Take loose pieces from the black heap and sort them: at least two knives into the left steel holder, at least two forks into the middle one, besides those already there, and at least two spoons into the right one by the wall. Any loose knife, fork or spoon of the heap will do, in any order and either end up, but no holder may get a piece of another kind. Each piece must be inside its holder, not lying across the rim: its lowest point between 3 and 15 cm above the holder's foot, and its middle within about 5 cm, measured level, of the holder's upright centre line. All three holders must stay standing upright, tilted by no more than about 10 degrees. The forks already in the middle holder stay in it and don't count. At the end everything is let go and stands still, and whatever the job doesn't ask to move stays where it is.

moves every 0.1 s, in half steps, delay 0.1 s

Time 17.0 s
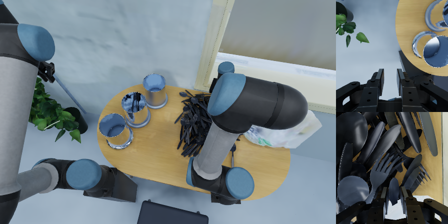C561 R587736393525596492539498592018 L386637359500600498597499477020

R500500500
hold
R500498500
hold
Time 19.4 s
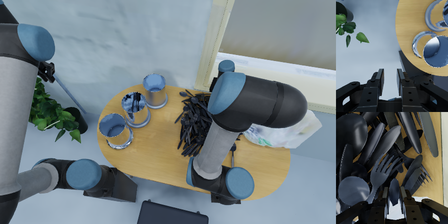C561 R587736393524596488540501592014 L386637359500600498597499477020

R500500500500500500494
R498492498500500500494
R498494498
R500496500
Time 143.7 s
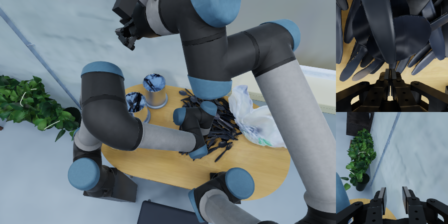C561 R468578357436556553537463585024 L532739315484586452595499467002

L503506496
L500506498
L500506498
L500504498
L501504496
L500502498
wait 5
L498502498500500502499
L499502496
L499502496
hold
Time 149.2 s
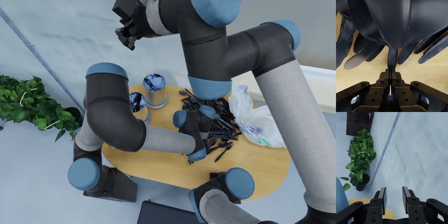C561 R468578357436556553537463585024 L528740306480578441595500468002

L497500495498500502499
L497500495
L497500493
L499494496
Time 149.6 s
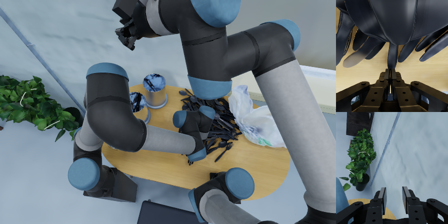C561 R468578357436556553537463585024 L528740305479577440595500468002

L498484498
L500482498
L502488498
L504494501
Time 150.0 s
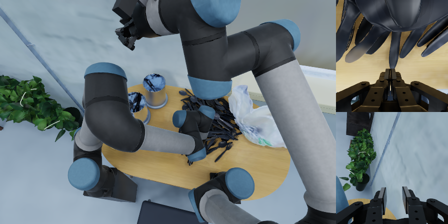C561 R468578357436556553537463585024 L527739305479577439595501468002

L504494501
L504494501
L504494501
L504496501
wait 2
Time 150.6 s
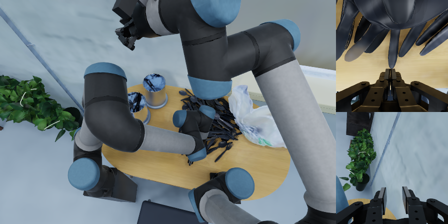C561 R468578357436556553537463585024 L528738305479577439595501468002

hold
hold
L502500500498502500518
L502502502500502500518
L501504504500504500517
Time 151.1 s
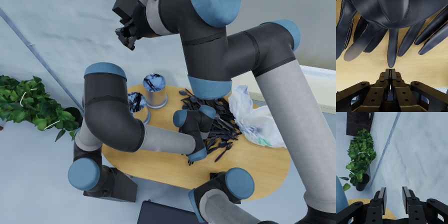C561 R468578357436556553537463585024 L528738305479577439595501468002

L501506504502502500505
L501506504
L501508504502502500500
L501508504
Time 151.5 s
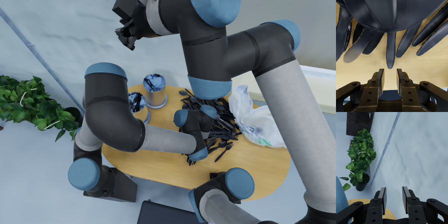C561 R468578357436556553537463585024 L528738306478577440594500466019

L501510504502504500500
L501510504
L500510502
L500510500
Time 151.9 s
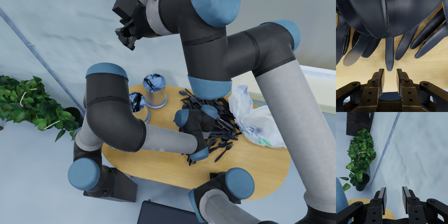C561 R468578357436556553537463585024 L529738306478578441593500464019

L498512500
L498512500
L496512499
L496512499
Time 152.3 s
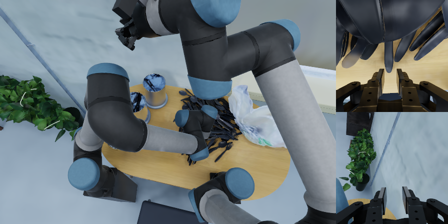C561 R468578357436556553537463585024 L529739306478578441593500464019

L496512499
L496512499
L496510499
L496510499
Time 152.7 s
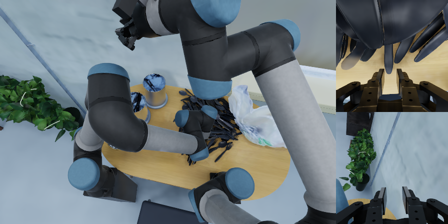C561 R468578357436556553537463585024 L529740306478578441593500464019

L496510499
L496512499
L496510499
L498508500
L500500500
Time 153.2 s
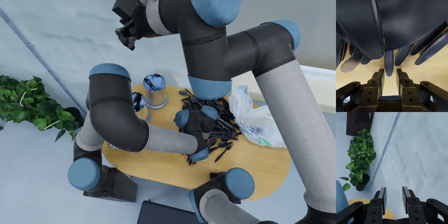C561 R468578357436556553537463585024 L529741306478578441593500464019

hold
L500498500
L500500500
hold
L500502500
L498502502
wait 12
L500498500
hold
hold
hold
hold
hold
hold
hold
hold
hold
hold
hold
L500498500500500498481
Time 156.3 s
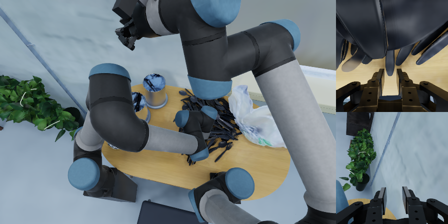C561 R468578357436556553537463585024 L529741307477577441593501464019

L500498500500500498481
L500498500500500500482
L500500500500500500489
L500502500500500500489
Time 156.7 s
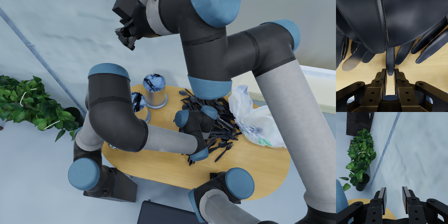C561 R468578357436556553537463585024 L529740307477578441593500464011

L500502500500500500489
hold
hold
hold
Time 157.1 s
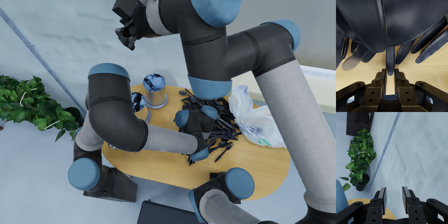C561 R468578357436556553537463585024 L529740307477578441593500464011

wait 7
L494498489495500495490
L490494480490500488490
L490492480490500488490
L490492480492500486490
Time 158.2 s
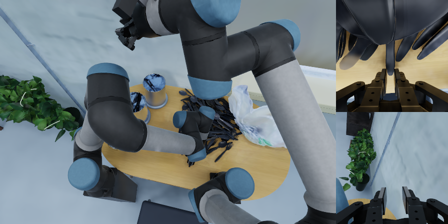C561 R468578357436556553537463585024 L528740304480576438593495464011

L488492475492500486490
L485492469489500482490
L487490471489500482490
L487486471488498486490
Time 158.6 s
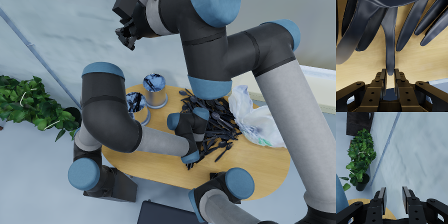C561 R468578357436556553537463585024 L526739300487574434593485465011

L487482473488498490490
L487480471487500492490
L487480471487500492490
L488482475489500492490
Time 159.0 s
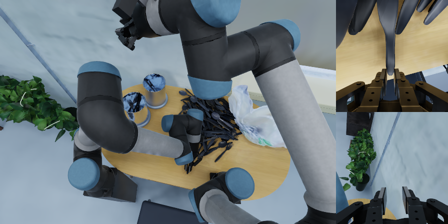C561 R468578357436556553537463585024 L524737295492569428592477468011

L485452483489500496490
L480420488490500500490
L453400503494500501490
L432406518
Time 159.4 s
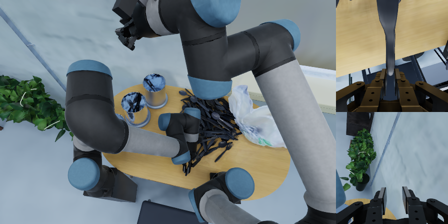C561 R468578357436556553537463585024 L521728292493565424592474470011

L413412529
L413414529
L442444518
L474476507
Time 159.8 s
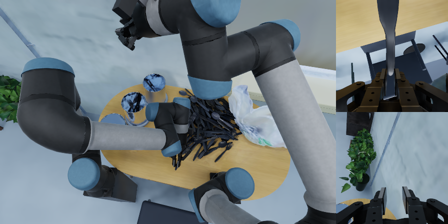C561 R468578357436556553537463585024 L507713297493564424591473470011

hold
hold
hold
hold
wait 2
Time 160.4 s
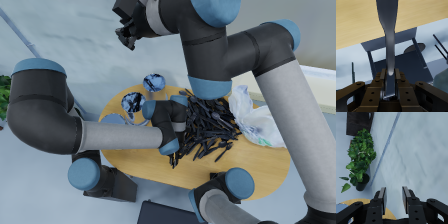C561 R468578357436556553537463585024 L505711297494564424591473470011

hold
L497506508504500501490
L489524524515496505490
L478550551531492510490
L467572579544484514490
L462582607556476516490
